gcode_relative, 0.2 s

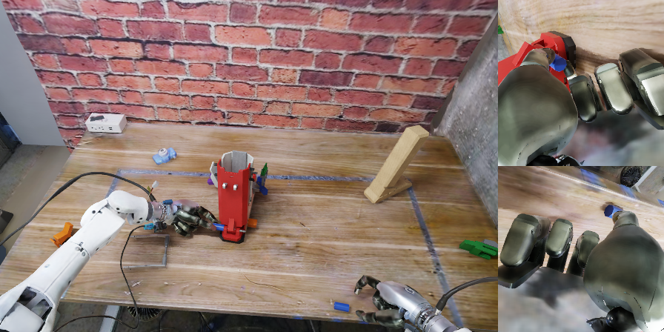R 349 -284 44, 8 62 -78, -99 11 -1, 38, tips -2 -137 247, -1 -185 249, 12 -136 156, 36 -137 150, 50 -146 133. L 548 110 41, -40 -86 -32, 65 -2 -76, 15, tips -38 158 225, -38 185 224, -16 150 130, 6 152 125, 21 163 111. Camera 35 -25 880, 68 4 -74, 7 -100 0

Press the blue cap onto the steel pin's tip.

T1 G91 G1 X-2.2 Y0.5 Z-3.1 A0.4 B0.4 C-0.3 S38.2
T2 G91 G1 X0.0 Y0.0 Z0.0 A0.0 B0.0 C0.0 S0.0
